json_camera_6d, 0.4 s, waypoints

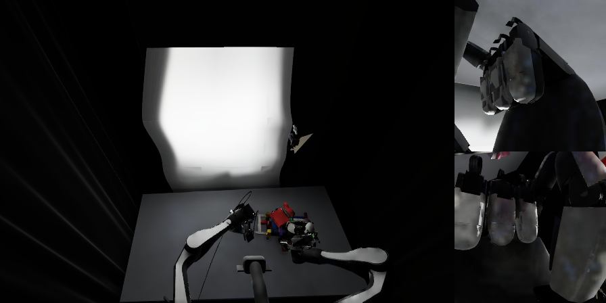R 317 363 1102, -40 -44 80, -88 -6 -48, 0, tips 32 86 71, 32 61 75, 25 75 10, 40 75 -2, 55 74 -17. L 120 385 1192, 56 -13 82, -69 47 55, 16, tips 35 -94 68, 35 -50 70, 16 -73 11, 31 -72 -3, 44 -72 -18. Camera 1193, -2 -71 -71
{"right": {"position": [0.317, 0.363, 1.102], "rotation": [-0.259, 0.897, 0.359, -0.878, -0.063, -0.475], "gripper": 0.000, "thumb": [0.032, 0.086, 0.071], "index": [0.032, 0.061, 0.075], "middle": [0.025, 0.075, 0.010], "ring": [0.040, 0.075, -0.002], "little": [0.055, 0.074, -0.017]}, "left": {"position": [0.120, 0.385, 1.192], "rotation": [0.451, 0.876, -0.173, -0.693, 0.466, 0.551], "gripper": 0.016, "thumb": [0.035, -0.094, 0.068], "index": [0.035, -0.050, 0.070], "middle": [0.016, -0.073, 0.011], "ring": [0.031, -0.072, -0.003], "little": [0.044, -0.072, -0.018]}}

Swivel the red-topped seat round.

{"right": {"position": [0.328, 0.351, 1.113], "rotation": [-0.150, 0.936, 0.318, -0.773, 0.089, -0.629], "gripper": 0.000, "thumb": [0.032, 0.086, 0.071], "index": [0.032, 0.061, 0.075], "middle": [0.025, 0.075, 0.010], "ring": [0.040, 0.075, -0.002], "little": [0.055, 0.074, -0.017]}, "left": {"position": [0.123, 0.386, 1.192], "rotation": [0.448, 0.877, -0.176, -0.692, 0.464, 0.553], "gripper": 0.000, "thumb": [0.035, -0.094, 0.068], "index": [0.035, -0.051, 0.070], "middle": [0.016, -0.073, 0.011], "ring": [0.030, -0.072, -0.004], "little": [0.044, -0.072, -0.018]}}
